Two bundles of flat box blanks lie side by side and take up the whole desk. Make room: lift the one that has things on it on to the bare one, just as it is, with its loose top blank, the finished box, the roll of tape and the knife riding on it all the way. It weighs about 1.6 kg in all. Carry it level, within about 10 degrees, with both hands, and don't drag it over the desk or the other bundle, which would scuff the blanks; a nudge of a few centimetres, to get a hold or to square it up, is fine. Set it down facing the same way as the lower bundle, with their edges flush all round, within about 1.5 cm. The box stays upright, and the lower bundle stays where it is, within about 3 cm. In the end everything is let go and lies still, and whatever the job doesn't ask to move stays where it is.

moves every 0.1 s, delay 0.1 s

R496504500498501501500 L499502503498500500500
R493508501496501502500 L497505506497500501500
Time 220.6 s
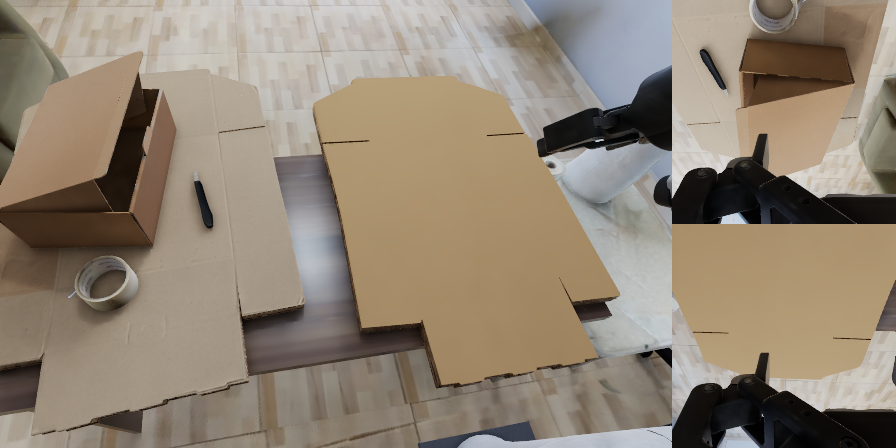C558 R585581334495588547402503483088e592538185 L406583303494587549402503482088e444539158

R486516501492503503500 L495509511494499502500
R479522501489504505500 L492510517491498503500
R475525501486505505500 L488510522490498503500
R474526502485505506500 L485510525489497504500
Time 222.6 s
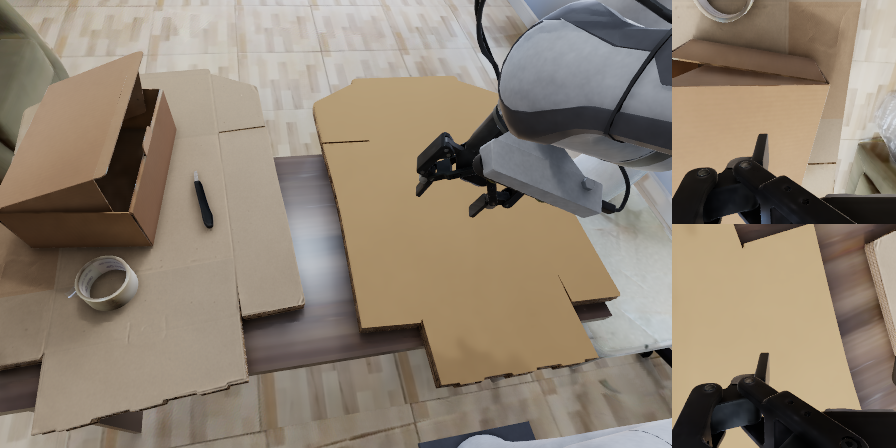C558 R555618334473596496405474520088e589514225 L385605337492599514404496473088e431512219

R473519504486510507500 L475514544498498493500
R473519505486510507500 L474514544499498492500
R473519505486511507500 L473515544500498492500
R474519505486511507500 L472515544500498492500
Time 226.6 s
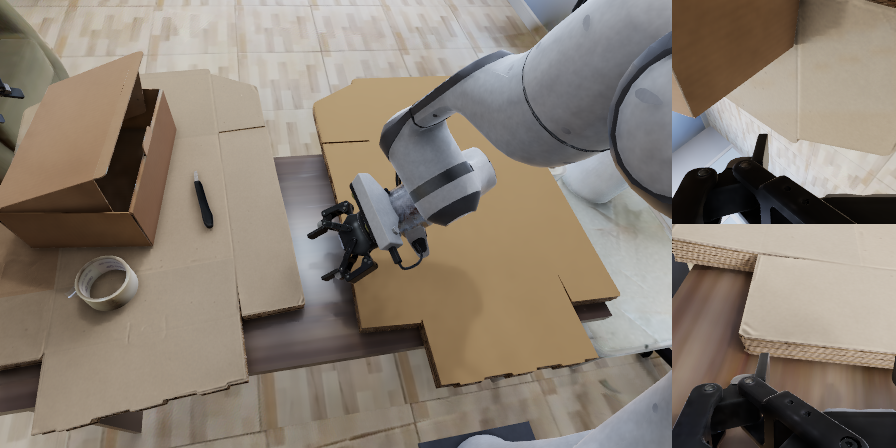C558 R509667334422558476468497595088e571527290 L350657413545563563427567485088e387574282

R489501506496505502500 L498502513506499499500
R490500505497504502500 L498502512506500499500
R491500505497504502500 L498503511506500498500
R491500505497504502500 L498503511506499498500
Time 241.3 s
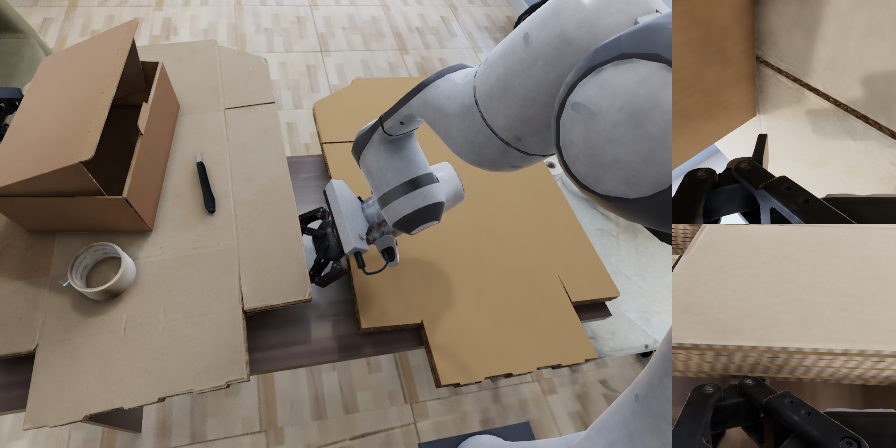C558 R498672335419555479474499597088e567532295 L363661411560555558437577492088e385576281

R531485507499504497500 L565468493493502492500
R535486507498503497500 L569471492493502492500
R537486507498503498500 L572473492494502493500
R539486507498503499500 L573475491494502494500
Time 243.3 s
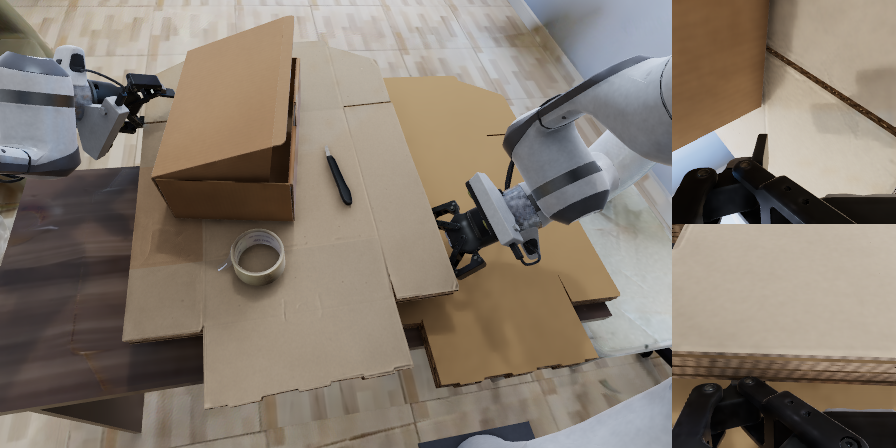C558 R565667340423561483478500598088e590526291 L431655419563555555441580488088e407557286

R534501511498500504500 L571480489498504497500
R534502511498500504500 L571480489498504497500
R534502511498500504500 L572480489498505497500
R535503512498500504500 L572480489498505497500
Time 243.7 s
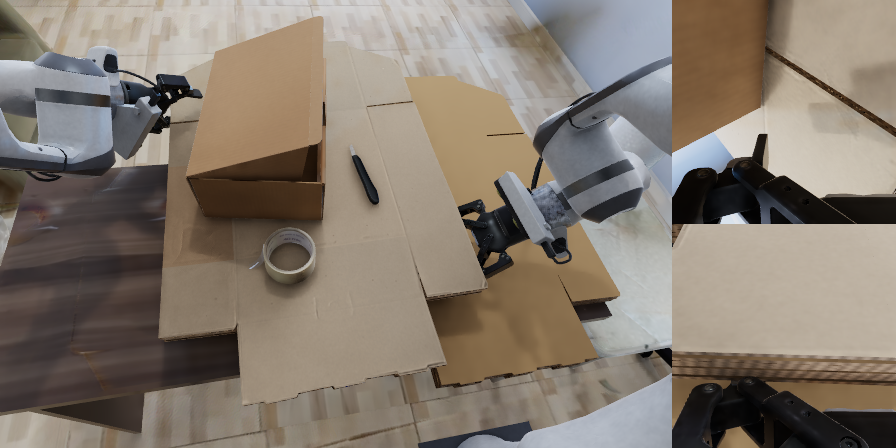C558 R576667341423561483479500598088e593528292 L443655420563555555441580487088e411556287

R534503512498500504500 L572480490498504497500
R534503512498499504500 L572481490498504497500
R534503511498499504500 L573481491497504497500
R534503511498499504500 L573482491497504496500
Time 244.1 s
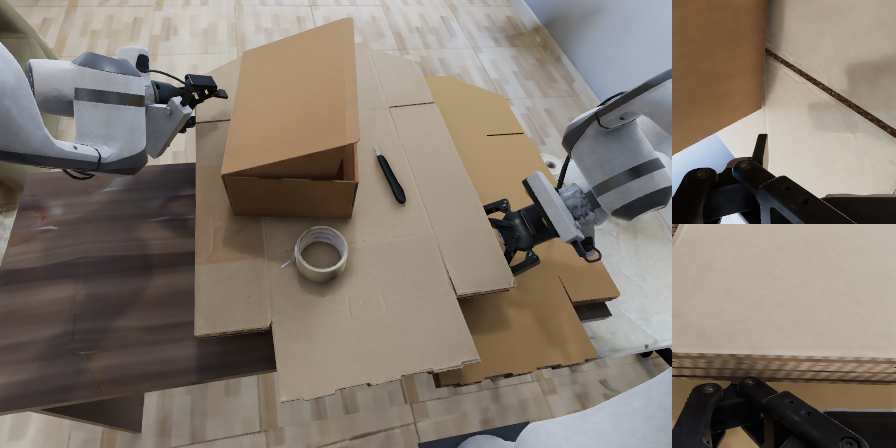C558 R591667343423562483479500598088e599531295 L458654421563555555440579488088e417556289

R534503510498499505500 L574482492497504496500
R533504510498499505500 L574482494498503495500
R533504510498499505500 L575482496498503495500
R533504510498499504500 L575482498498503495500
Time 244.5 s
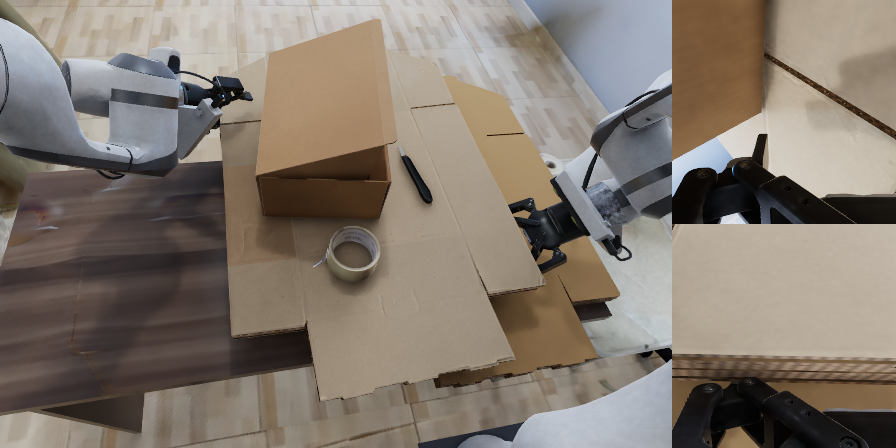C558 R603666344423562484479500598088e603534297 L469654420563556554440579488088e422556290

R532504510498499505500 L575482499498503495500
R532504510498499505500 L576482501498503495500
R532504510498499505500 L576481501498503494500
R532505509498499505500 L576481501498503494500
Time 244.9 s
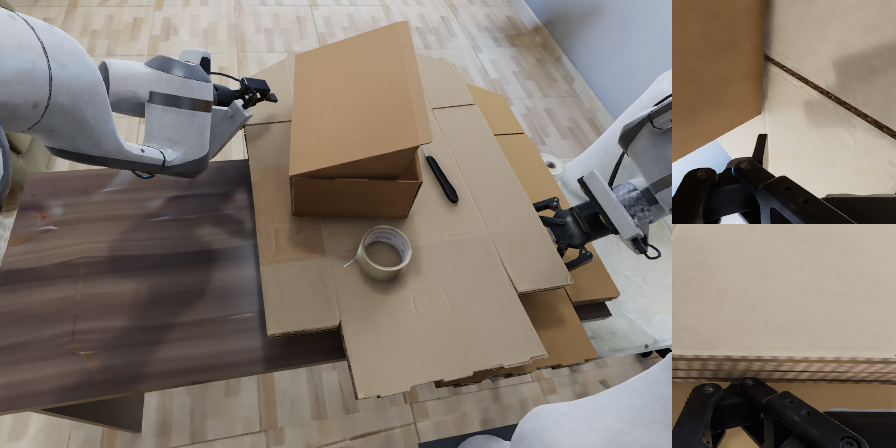C558 R617666345423562484480500598088e608538299 L483654421563557553439579488088e428558292

R532505509497499505500 L576481501498503494500
R532506509497499505500 L576481501498503495500
R532506509497499505500 L577481501498503495500
R532507509497499505500 L577482501498503496500
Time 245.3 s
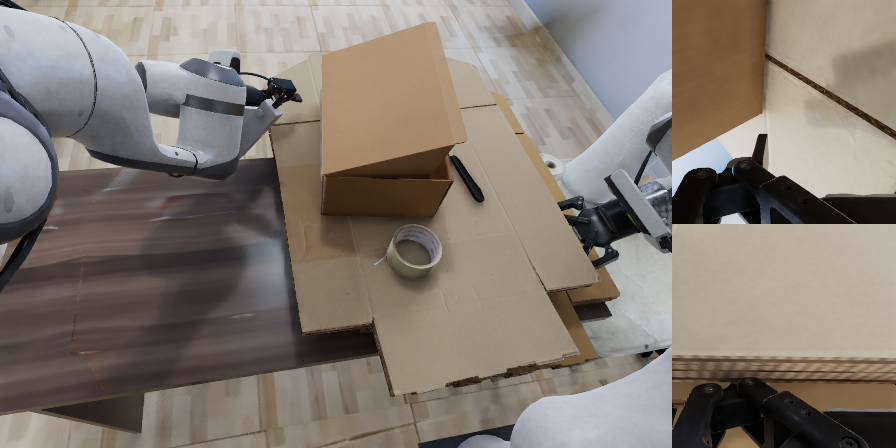C558 R632666347423562485481500598088e615544301 L498654422564556553440579488088e435562294

R531508509497499505500 L577484501498503496500
R529509509498498505500 L574486501498504497500
R526509508498498505500 L572488501498504498500
R522510508498498505500 L567491501498503499500
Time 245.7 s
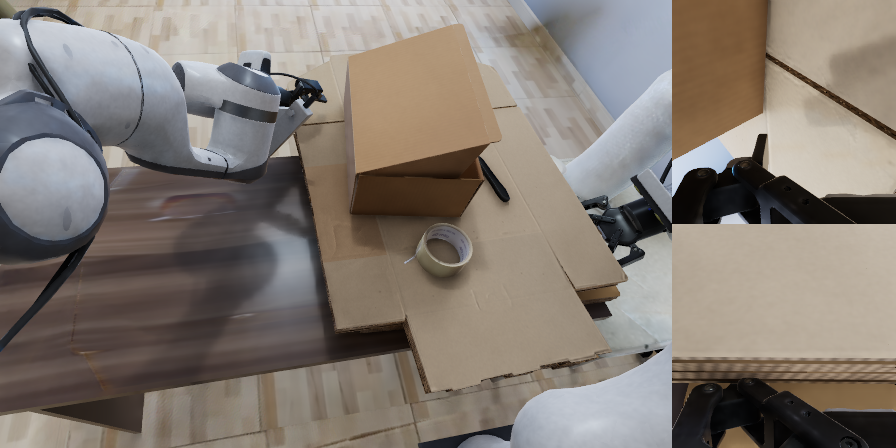C558 R645666348423562486481500598088e622550302 L511655424564557552440579487088e443566295

R518511507497498505500 L563492501498503500500
R508511506497498505500 L553489500499503499500
R504511505497498505500 L549489500499503499500
R501511505497498504500 L546488499499503499500
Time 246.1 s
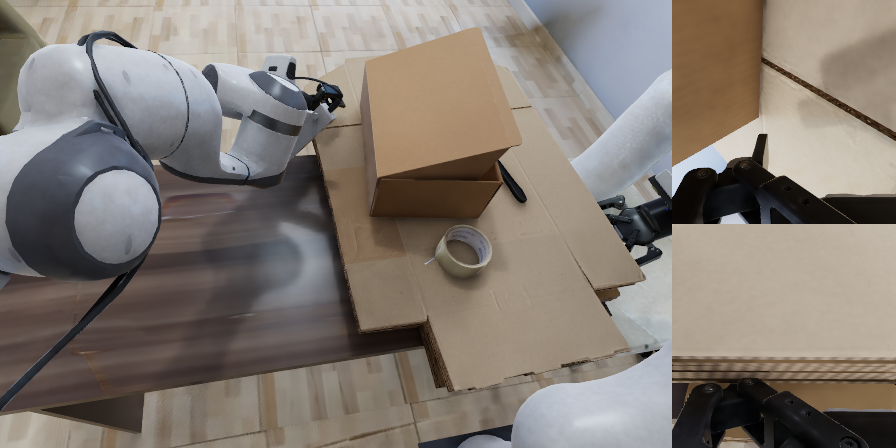C558 R654667349424563486481499598088e626555303 L520658424562559551438577487088e450571295

R499510504497498504500 L544488499499503500500
R498510503497498504500 L543487499
R496509502497498505500 L542487498499502499500
R495509501497498505500 L540486498499502499500
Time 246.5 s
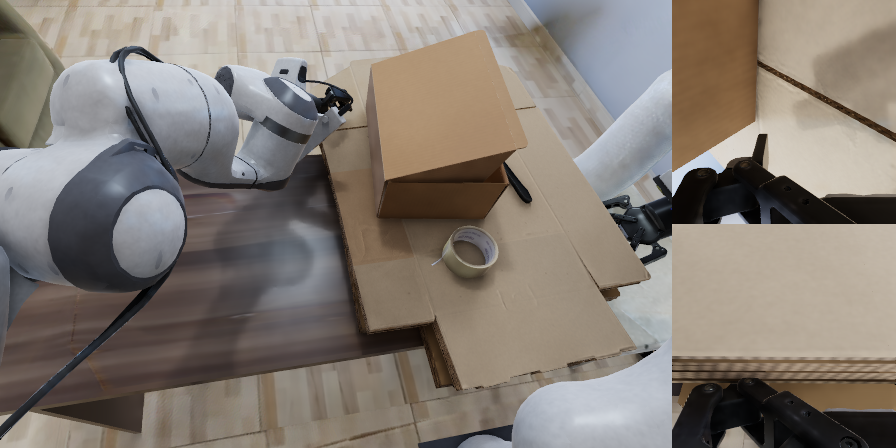C558 R657668351424564486481499598088e628558304 L523660425561561551436575486088e454574295

R493510500497498505500 L539485497
R492510500497498505500 L538485498499502499500
R492510500497498505500 L537485498499503500500
R491510500497498505500 L536484498
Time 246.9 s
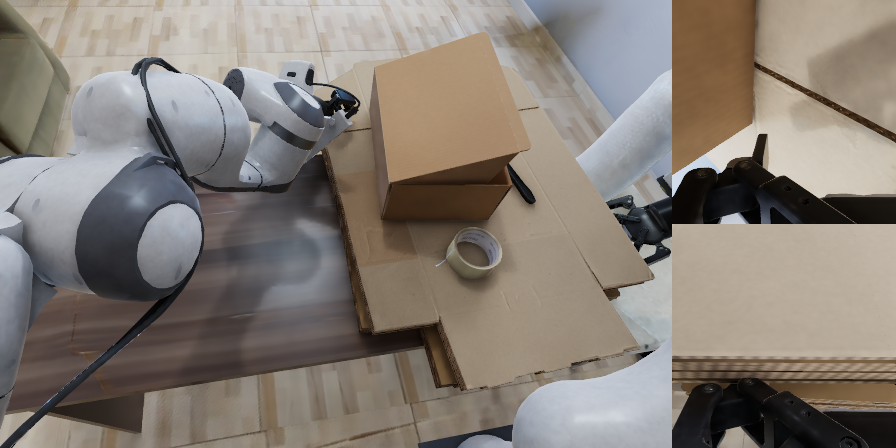C558 R659668351425564486481499598088e629560304 L526663425559563550434574485088e457576295

R489509499497498505500 L534482497499503498500
R487509499497498505500 L533480497499503497500
R486508499497498505500 L531479496499503497500
R485508499496498505500 L531478496499503497500
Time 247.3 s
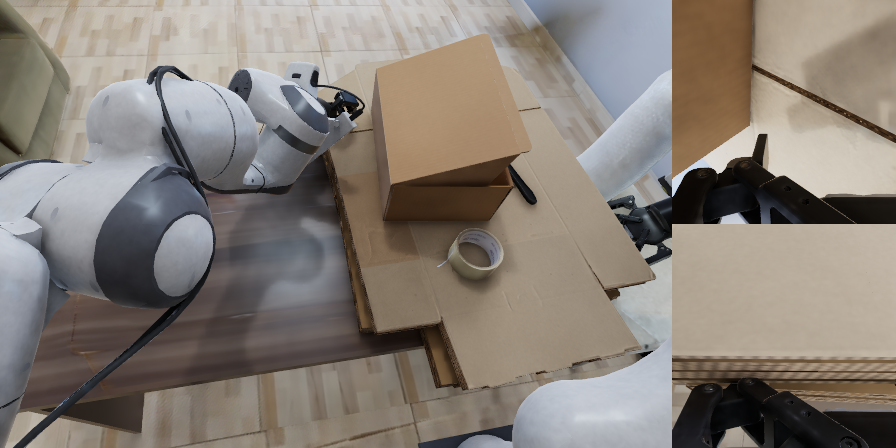C558 R660669351425565486481499598088e630560304 L527664425558564550433573485088e459578295

R485508499496498505500 L531478496499503497500
R485508498496498505500 L531478496499503497500
R485508498496498505500 L530478495499503497500
R485508498496498505500 L530478495499503497500
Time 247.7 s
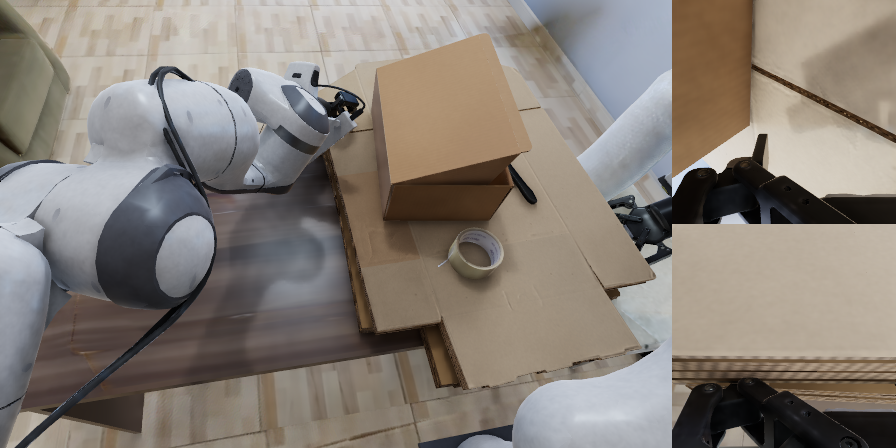C558 R660669351425565486481499598088e630560304 L527664426558564551433573485088e459578295

R484511497496499505500 L529480498499504497500
R483514496496500505500 L527481501500504497500
R482516496497500505500 L525482503500504497500
R481518495497501505500 L523483505500504497500
R481518496497501504500 L523482505500504498500
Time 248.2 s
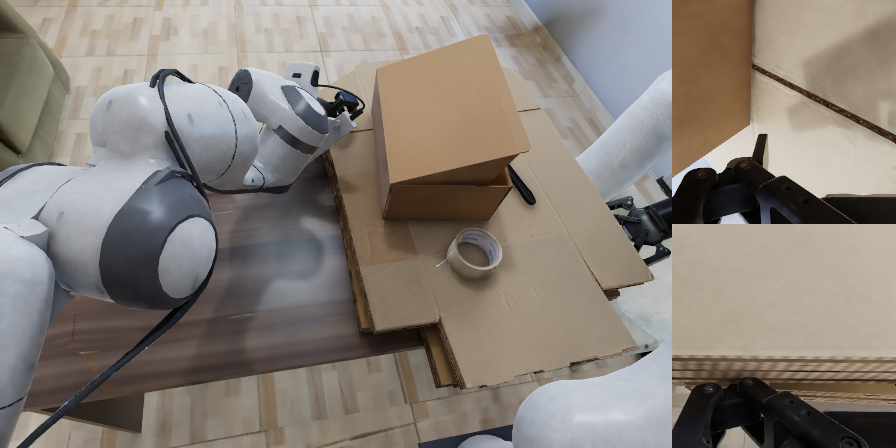C558 R660670351425564486481500598088e630561304 L527664427558564550433573486088e459579295

R482517496498501504500 L522481505500504498500
R485516499498501503500 L518480506500503498500
R488514501 L513480506501502499500
R491514503498501501500 L508480507
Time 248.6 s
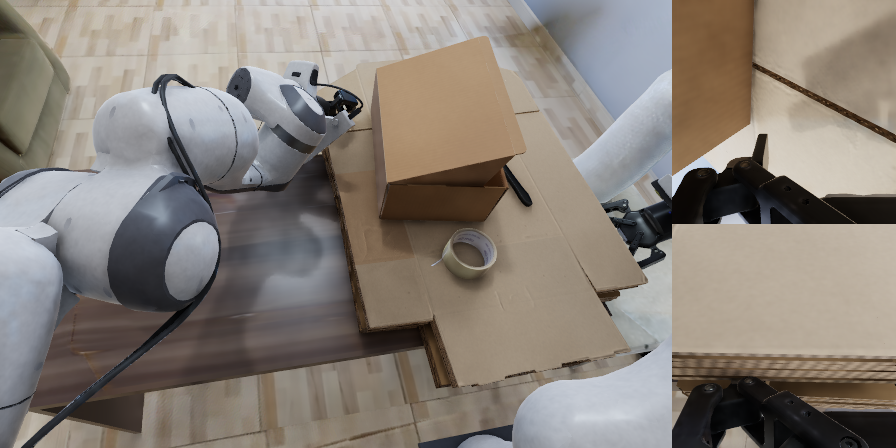C558 R659671351424563485481500598088e630561304 L526665428559564550433573487088e459581295

R494514504 L504480508501501500500
R495513502 L504481506
R497513501 L503481504
R499513499 L503481503
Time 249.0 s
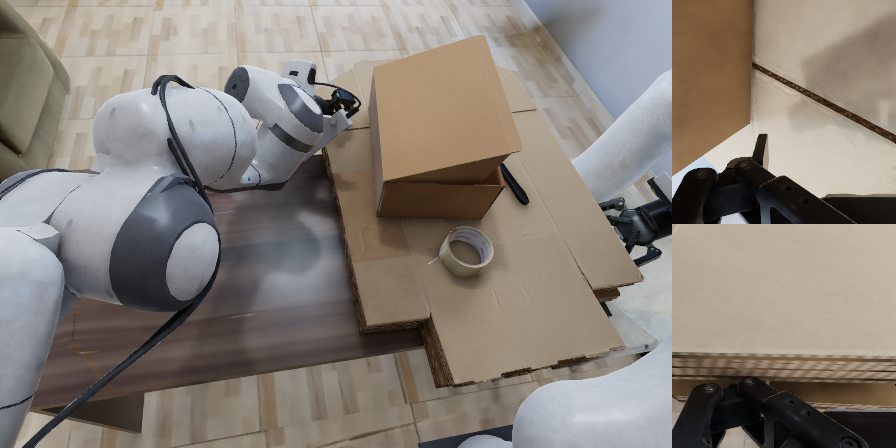C558 R657671352424563485481500598088e629562305 L525665429558564551432572486088e459582295

R500513498 L502481502
R500513498 L500481501
R500513498 L499482500
R501512498 L500481499
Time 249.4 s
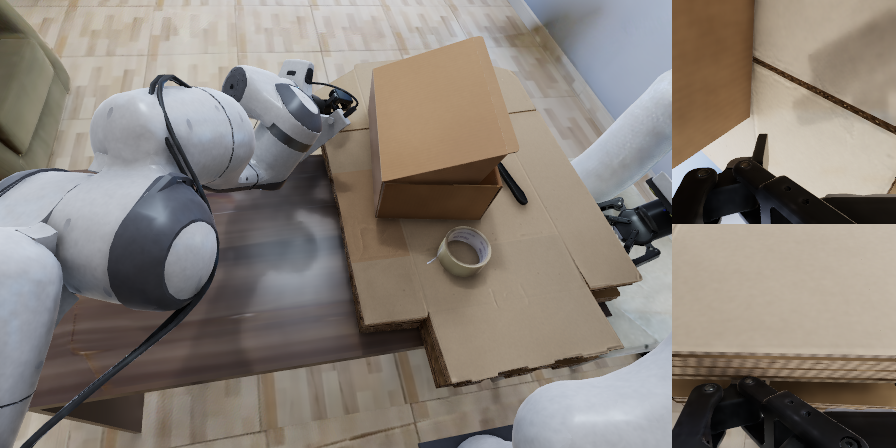C558 R657672352424563485481501598088e629562305 L523665429558564551432572486088e458582296

R502509498 L502481497
R505509499500500498500 L501483494500503500500
R507509499500499496500 L497489491
R509509500500499494500 L493496487498503501500
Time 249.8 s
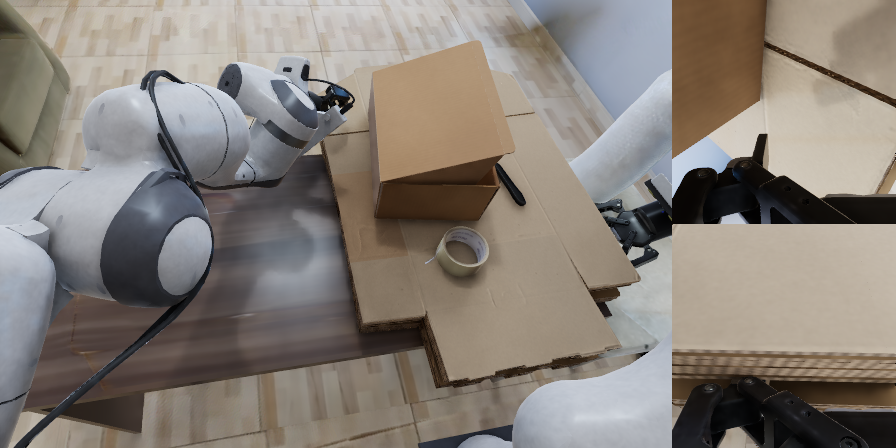C558 R657673352423562485482501598088e630563305 L522663431558563552433573487088e457581296

R512510500501499493500 L490501484497503501500
R514512500501499493500 L489498483497502501500
R515514500501499493500 L490493483497502501500
R517517501501499493500 L492488483498502501500
